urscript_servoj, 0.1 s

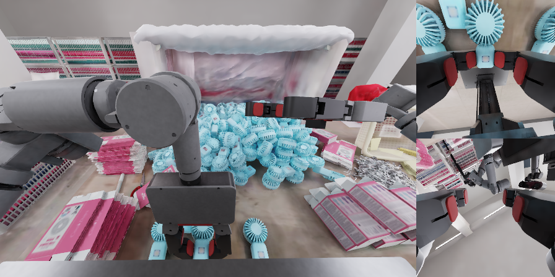R joints -1 42 16 -59 3 -94 -52, 438 -143 422, -28 94 18, -85 -33 41, 106. L joints -30 109 -7 -74 -127 91 -94, 272 16 42, -15 -5 -99, -8 -99 7, 23. Torso joints 325. Base. Head 0 35. Camera 129 -2 556, 82 -1 -58, -1 -100 0
servoj([-0.0096, 0.7390, 0.2794, -1.0238, 0.0448, -1.6362, -0.8992]) # right
rq_move(0) # right
servoj([-0.5322, 1.9010, -0.1236, -1.2892, -2.2133, 1.5836, -1.6367]) # left
rq_move(200) # left
set_torso([0.325])
set_base([0.000, 0.000, 0.0000])
set_head([-0.0001, 0.6108])

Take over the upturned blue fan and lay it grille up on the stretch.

servoj([-0.5181, 1.8967, -0.1116, -1.3094, -2.2030, 1.5664, -1.6420]) # left
rq_move(222) # left
set_base([0.000, 0.000, -0.0001])
set_head([0.0000, 0.6087])
